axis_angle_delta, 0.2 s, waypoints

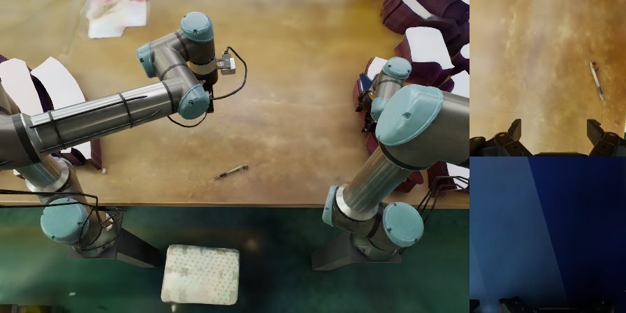R 436 -487 43, 0 0 -100, -100 -9 0, 87. L 393 81 242, 0 0 -100, -99 -12 0, 88. Camera -194 -20 1095, 41 2 -91, 1 -100 -1

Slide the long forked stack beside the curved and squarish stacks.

right position: -0.6 -2.3 0.0; rotation: -0.01 -0.03 -1.00 0.4; gripper: 8.7
left rotation: 0.43 0.15 0.89 0.1
